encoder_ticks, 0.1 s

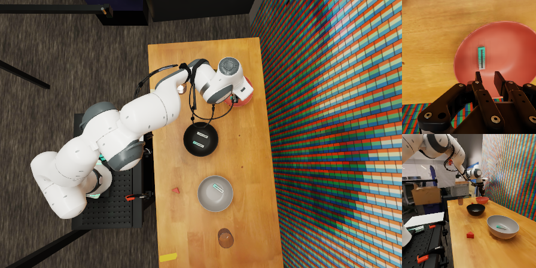R joints 34 47 -1 -77 -8 135 39, 672 410 108, 21 1 -98, 1 100 1, 27. Camera 502 87 1246, 0 11 -99, 100 1 1
2430,2582,2036,1174,1959,3579,2493,27

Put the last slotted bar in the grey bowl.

2424,2622,2038,1231,1956,3558,2471,27
